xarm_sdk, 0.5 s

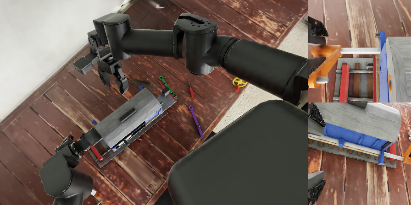R 484 -53 152, -35 35 -87, 94 10 -34, 70. L 463 223 96, 33 -5 -94, -93 15 -33, 22. Camera 180 48 953, 18 -20 -96, -75 -66 0
right.set_servo_cartesian([484.5, -53.4, 152.5, -158.8, -21.2, 88.3])
right.set_gripper_position(721)
left.set_servo_cartesian([463.1, 223.0, 95.6, -160.5, 0.1, -99.4])
left.set_gripper_position(226)

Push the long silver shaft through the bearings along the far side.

right.set_servo_cartesian([484.3, -53.5, 152.3, -158.8, -21.2, 88.3])
right.set_gripper_position(723)
left.set_servo_cartesian([459.6, 199.9, 95.5, -160.6, -0.1, -99.7])
left.set_gripper_position(0)
